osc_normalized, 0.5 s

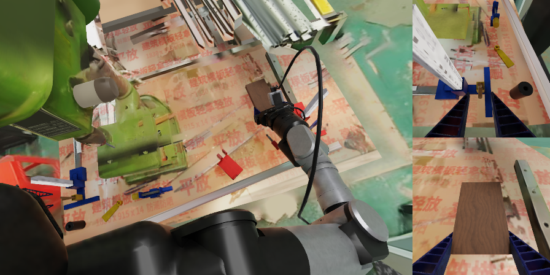R 382 -499 38, 82 4 -57, 4 -100 -1, 81. L 281 343 122, -4 -77 -63, -100 6 0, 36. Camera 74 -247 843, 31 1 -95, -31 -94 -11

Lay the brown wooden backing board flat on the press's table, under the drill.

[-0.123, 0.569, 0.422, 0.053, -0.099, 0.300, 0.22, 0.000, 0.000, 0.000, 0.000, 0.000, 0.000, 0.28]
